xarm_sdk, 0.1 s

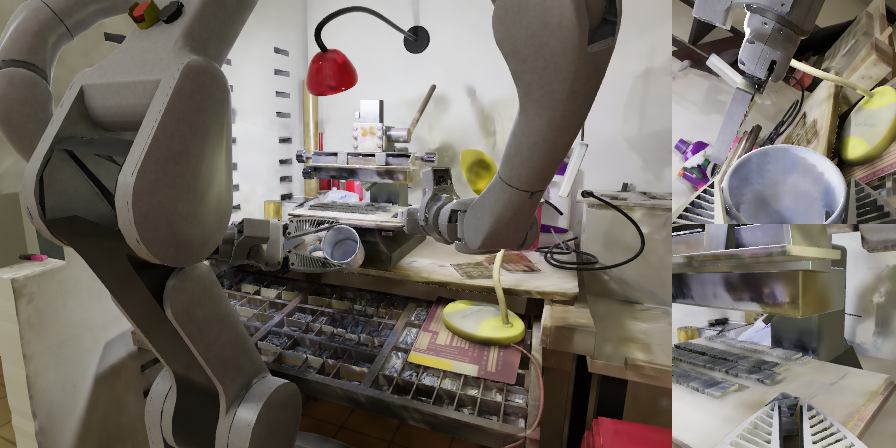R 334 -180 133, 81 57 -14, 58 -82 0, 12. L 180 -73 84, 63 -77 -9, -46 -27 -84, 83. Camera -619 -460 320, 88 43 -21, 43 -90 -1
right.set_servo_cartesian([334.1, -179.6, 133.5, -178.3, -82.1, 33.7])
right.set_gripper_position(85)
left.set_servo_cartesian([180.0, -73.3, 84.1, -96.3, -31.8, -137.5])
left.set_gripper_position(588)

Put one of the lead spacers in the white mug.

right.set_servo_cartesian([334.0, -179.4, 133.4, -179.1, -82.0, 34.4])
right.set_gripper_position(33)
left.set_servo_cartesian([180.1, -73.2, 84.2, -96.3, -31.9, -137.5])
left.set_gripper_position(301)
